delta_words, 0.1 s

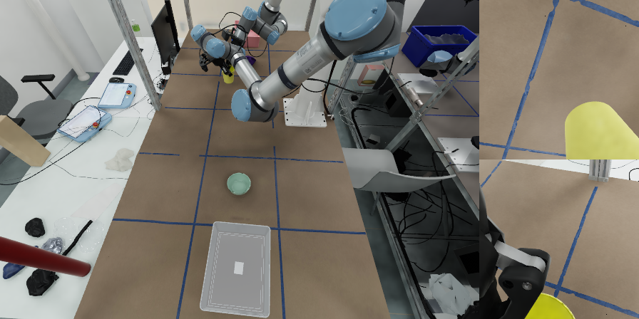R -77 738 1219, -45 86 -24, -29 11 95, 35. L -60 744 1151, 45 86 24, -29 -11 95, 7. Camera 1004, 0 82 58, 100 0 0

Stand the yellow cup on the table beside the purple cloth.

R left 3 down 4 near 1 tipaway 0 open 1 L right 0 tipaway 0 close 7
